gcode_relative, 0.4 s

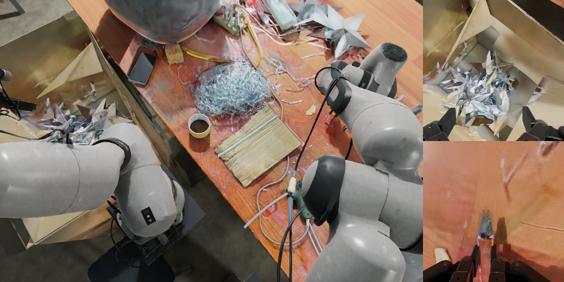R 672 64 32, 0 0 -100, 19 -98 0, 19. L -154 774 118, 31 21 -93, 57 -82 1, 89. Camera 35 28 966, 22 25 -94, 75 -66 0

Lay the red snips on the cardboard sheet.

T1 G91 G1 X-43.2 Y7.5 Z41.6 A0.1 B0.1 C-3.3 S0.0
T2 G91 G1 X0.0 Y0.0 Z0.0 A0.0 B0.0 C0.0 S88.9
